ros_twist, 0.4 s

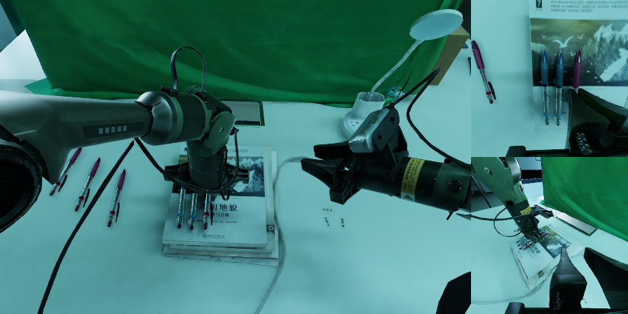R 335 -89 170, 58 71 -39, 77 -63 -1, 35. L 338 92 55, 15 2 -99, 2 -100 -2, 8. Camera 5 53 518, 68 -2 -73, 2 -100 4

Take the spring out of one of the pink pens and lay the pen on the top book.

right_twist: {linear: {x: 0.000, y: 0.000, z: 0.000}, angular: {x: 0.00, y: 0.00, z: 0.00}}
right_gripper: {position: 0.036}
left_twist: {linear: {x: -0.001, y: -0.001, z: -0.022}, angular: {x: 0.00, y: 0.00, z: 0.00}}
left_gripper: {position: 0.000}
